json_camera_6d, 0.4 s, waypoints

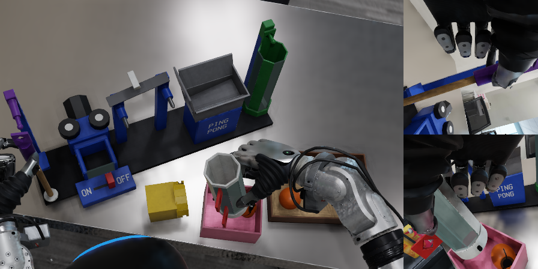R 49 83 780, -66 69 29, 54 71 -45, 46, tips 8 -74 140, 8 -138 138, 15 -88 86, 26 -93 78, 38 -100 70. L -244 23 718, 63 -66 40, -77 -59 25, 17, tips 7 88 129, 7 121 128, 11 95 81, 26 99 78, 41 103 69. Camera 865, 9 -46 -89
{"right": {"position": [0.049, 0.083, 0.780], "rotation": [0.517, 0.140, 0.844, 0.544, 0.708, -0.450], "gripper": 0.046, "thumb": [0.008, -0.074, 0.140], "index": [0.008, -0.138, 0.138], "middle": [0.015, -0.088, 0.086], "ring": [0.026, -0.093, 0.078], "little": [0.038, -0.100, 0.070]}, "left": {"position": [-0.244, 0.023, 0.718], "rotation": [-0.070, 0.466, 0.882, -0.772, -0.585, 0.249], "gripper": 0.017, "thumb": [0.007, 0.088, 0.129], "index": [0.007, 0.121, 0.128], "middle": [0.011, 0.095, 0.081], "ring": [0.026, 0.099, 0.078], "little": [0.041, 0.103, 0.069]}}

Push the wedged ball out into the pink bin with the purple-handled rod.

{"right": {"position": [0.049, 0.083, 0.780], "rotation": [0.517, 0.140, 0.845, 0.544, 0.708, -0.450], "gripper": 0.000, "thumb": [0.008, -0.074, 0.140], "index": [0.008, -0.138, 0.138], "middle": [0.015, -0.088, 0.086], "ring": [0.026, -0.093, 0.078], "little": [0.038, -0.100, 0.070]}, "left": {"position": [-0.246, 0.016, 0.724], "rotation": [-0.074, 0.464, 0.883, -0.752, -0.607, 0.256], "gripper": 0.000, "thumb": [0.007, 0.088, 0.129], "index": [0.007, 0.121, 0.128], "middle": [0.011, 0.095, 0.081], "ring": [0.026, 0.099, 0.078], "little": [0.041, 0.103, 0.069]}}
